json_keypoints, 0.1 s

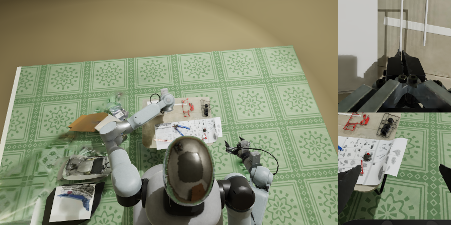R 295 -321 177, 78 23 -58, 27 -96 -3, 92. L 554 93 42, 27 6 -96, 20 -98 0, 2. Camera -6 44 1340, 37 2 -93, 2 -100 -1
{"right": {"points": [201.7, -348.8, 246.5, 280.4, -266.7, 178.5, 310.2, -374.8, 175.1]}, "left": {"points": [522.1, 86.6, 157.8, 556.4, 82.2, 42.4, 551.9, 104.1, 42.4]}}

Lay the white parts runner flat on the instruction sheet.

{"left": {"points": [522.8, 86.9, 159.0, 557.0, 83.9, 43.6, 553.0, 103.5, 43.6]}}
